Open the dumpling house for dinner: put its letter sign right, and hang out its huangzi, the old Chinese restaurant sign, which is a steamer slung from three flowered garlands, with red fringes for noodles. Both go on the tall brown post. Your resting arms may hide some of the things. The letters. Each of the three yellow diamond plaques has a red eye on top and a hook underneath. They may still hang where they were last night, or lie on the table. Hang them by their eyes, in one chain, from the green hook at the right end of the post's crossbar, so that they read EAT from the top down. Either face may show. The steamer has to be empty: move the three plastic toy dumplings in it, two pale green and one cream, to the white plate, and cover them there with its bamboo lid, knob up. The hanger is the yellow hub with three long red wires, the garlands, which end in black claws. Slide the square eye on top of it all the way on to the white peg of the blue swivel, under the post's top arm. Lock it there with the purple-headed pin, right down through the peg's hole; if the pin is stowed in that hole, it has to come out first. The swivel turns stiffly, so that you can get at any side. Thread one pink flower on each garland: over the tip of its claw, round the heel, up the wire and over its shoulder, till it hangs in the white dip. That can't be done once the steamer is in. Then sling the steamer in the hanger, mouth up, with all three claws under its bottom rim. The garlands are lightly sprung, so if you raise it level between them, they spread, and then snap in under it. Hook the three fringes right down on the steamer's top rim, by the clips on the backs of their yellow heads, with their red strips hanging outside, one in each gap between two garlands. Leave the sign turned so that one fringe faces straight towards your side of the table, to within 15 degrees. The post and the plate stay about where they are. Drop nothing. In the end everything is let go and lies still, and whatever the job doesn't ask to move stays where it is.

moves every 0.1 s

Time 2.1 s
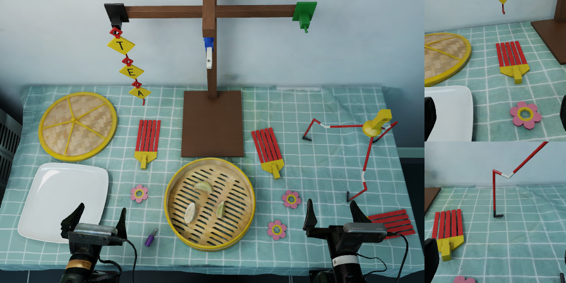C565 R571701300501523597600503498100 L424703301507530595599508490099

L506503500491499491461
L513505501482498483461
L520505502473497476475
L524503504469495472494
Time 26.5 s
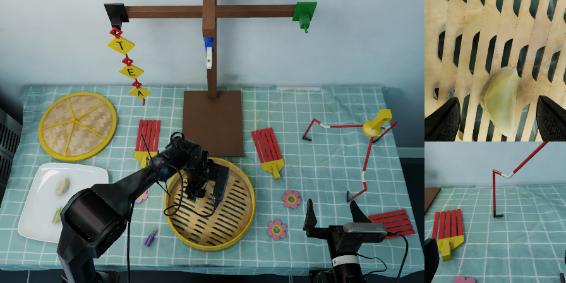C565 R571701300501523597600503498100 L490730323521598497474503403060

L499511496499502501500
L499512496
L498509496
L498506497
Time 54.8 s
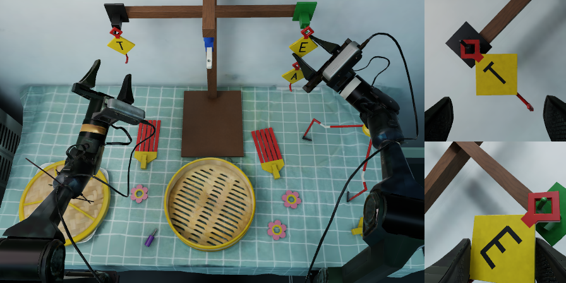C565 R551651382433493574558434547047 L437654373523475594572570501071

R497503507500501501490
R497503505
R498503504
R498502503
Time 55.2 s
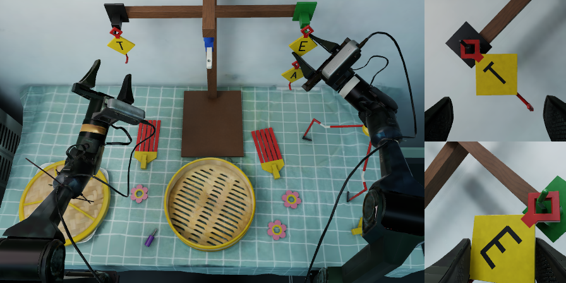C565 R551651384434493575559434546047 L437654373523475594572570501071

R498502502
R498502502
R498502501
R498502501
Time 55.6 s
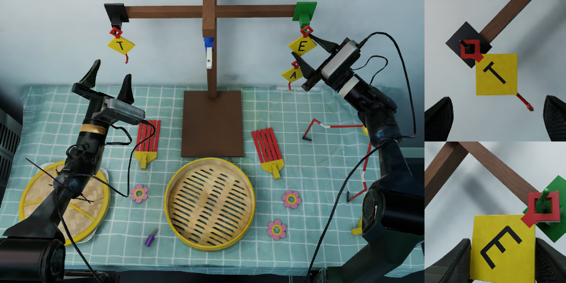C565 R551652384434493575559434546047 L437654373523475594572570501071

R499501501
hold
hold
hold
L502498512
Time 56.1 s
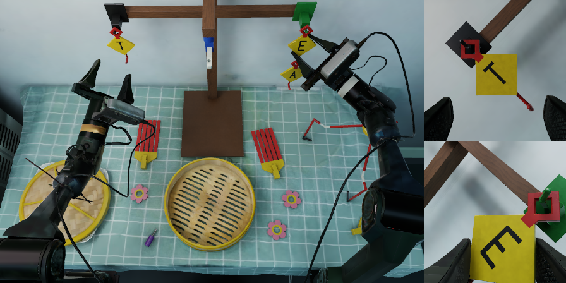C565 R551652384434492575560434546047 L438653373523475594572570501071

L503496522500499500500
L503497520
L503498519
L503499518
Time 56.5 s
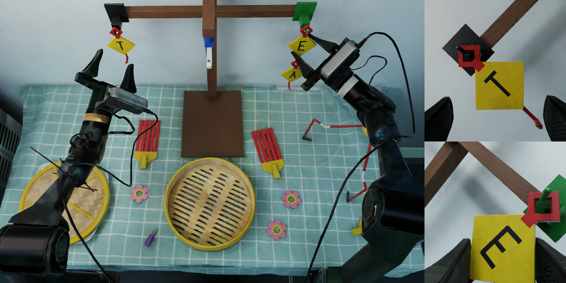C565 R551652384434492575560434546047 L439652379523473594572570502071

L503499514
L502500513
L502500512
L502500512
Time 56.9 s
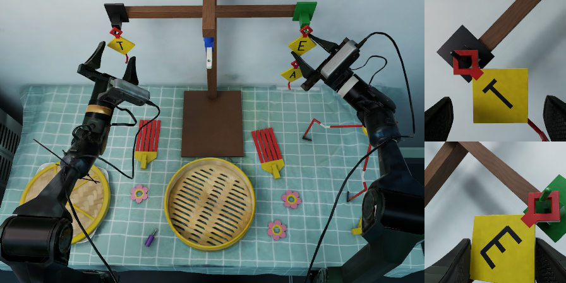C565 R551652384434492575560434546046 L440651384523474594572570502071

L501501508
L501501507
L501500507
L502499508
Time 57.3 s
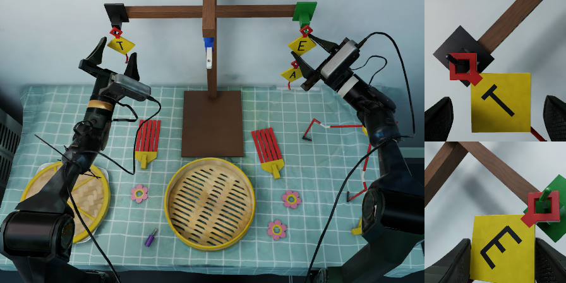C565 R551652384434492575560434546046 L440650386523474594572570502071

L502499509
L501500508
L500501505
L500502502
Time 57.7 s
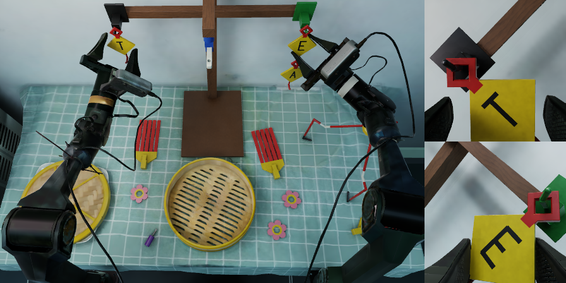C565 R551652384434492575560434546046 L441649388523474594572570502071

L500503501
L500502501
L500502500
hold
